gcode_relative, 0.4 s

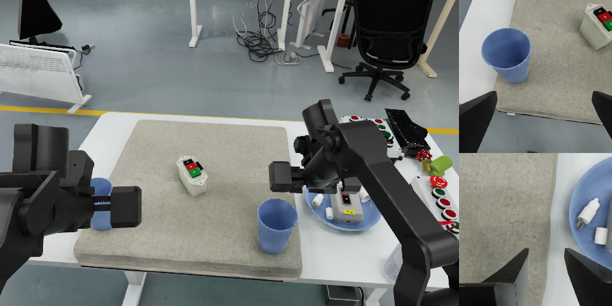R 466 -97 87, 37 12 -92, 13 -99 -7, 31. L 301 294 179, 64 9 -76, 15 -99 1, 86. Camera -1 38 605, 74 6 -67, 9 -100 2

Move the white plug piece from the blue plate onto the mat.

T1 G91 G1 X33.1 Y-50.1 Z-45.1 A10.0 B3.8 C-29.9 S30.8
T2 G91 G1 X0.0 Y0.0 Z0.0 A0.0 B0.0 C0.0 S85.8
